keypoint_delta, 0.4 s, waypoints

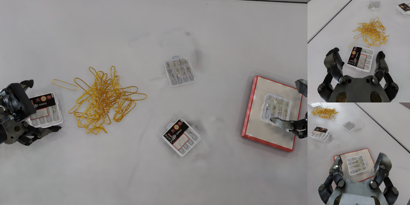R 418 793 239, -71 41 57, 57 -16 81, 101. L -126 833 217, 70 42 58, 57 16 -80, 102. Camera 883, 14 95 27, 99 -14 0

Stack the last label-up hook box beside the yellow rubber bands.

R500500500497501496503499504 L521472502506500473520499493
